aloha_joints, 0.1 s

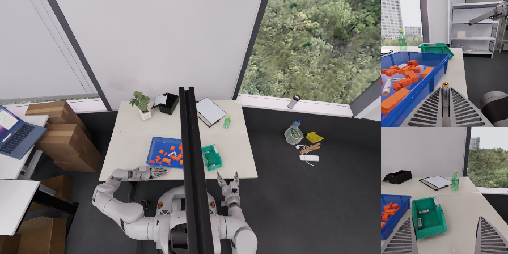R joints -143 5 9 -167 5 -25 6, 356 -267 191, 93 -2 -37, -2 -100 0, 119. L joints 15 59 121 -58 -85 -57 -64, 427 167 39, 17 -95 -26, -98 -18 0, 12. Camera -92 4 1378, 57 -2 -82, -1 -100 2
[0.255, 1.029, 2.116, -1.017, -1.478, -0.994, -1.119, 0.10, -2.497, 0.084, 0.158, -2.907, 0.085, -0.439, 0.103, 0.99]

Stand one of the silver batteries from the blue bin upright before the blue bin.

[0.273, 1.012, 2.109, -0.992, -1.489, -1.003, -1.127, 0.25, -2.497, 0.084, 0.158, -2.907, 0.085, -0.439, 0.103, 0.99]
